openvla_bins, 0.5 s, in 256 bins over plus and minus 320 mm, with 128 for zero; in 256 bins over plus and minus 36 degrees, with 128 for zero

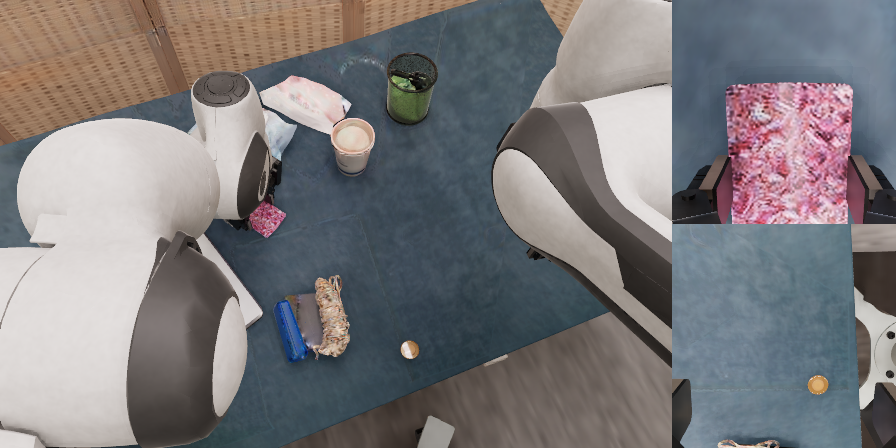R 215 -8 633, 1 46 89, 25 86 -45, 85. L -139 -24 956, 0 43 90, 58 -73 35, 51. Camera 871, 0 -44 -90

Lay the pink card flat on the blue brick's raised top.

128 128 128 128 128 128 255 89 125 100 127 143 159 74
